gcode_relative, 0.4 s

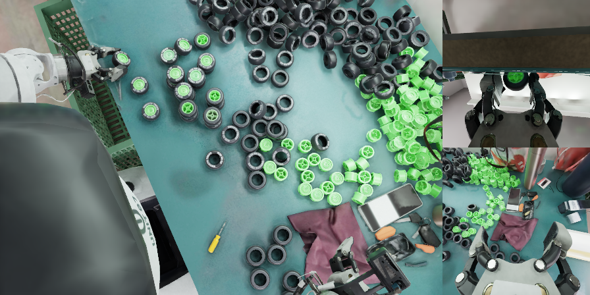R 463 -247 235, 81 11 -58, 15 -99 1, 120. L 161 478 30, 90 -8 -42, 9 100 0, 52. Camera 227 -46 1029, 8 18 -98, 91 -43 0

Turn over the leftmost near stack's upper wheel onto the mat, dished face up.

T2 G91 G1 X-0.3 Y0.4 Z-3.1 A-0.5 B0.0 C0.1 S67.4
